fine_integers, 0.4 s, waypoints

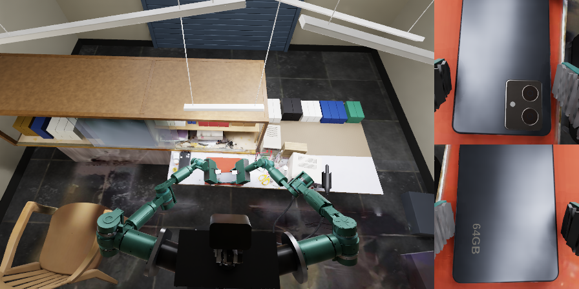R 479 -60 24, 1 51 -86, 100 6 5, 79. L 474 30 29, 3 -50 -86, -100 -7 1, 75. Camera -82 38 1528, 47 1 -88, 3 -100 1
47947,-6009,2368,-18584,-20026,-5598,7851,47388,2996,2926,19947,-18571,5290,7505

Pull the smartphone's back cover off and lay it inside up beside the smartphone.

47780,-5907,2474,-18513,-20063,-5558,6591,47493,3026,2932,19976,-18648,5421,6397
